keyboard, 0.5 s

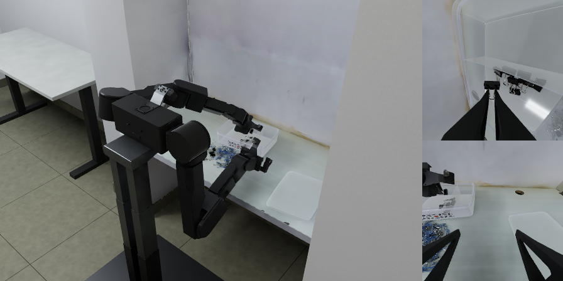R 228 1094 1461, 61 36 71, 76 -1 -65, 99. L 193 1136 1759, 33 79 51, -41 61 -67, 10. Camera 1214, 0 56 83, 100 0 0

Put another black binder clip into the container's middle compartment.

R> x1 L> d5 f20 w7 x10
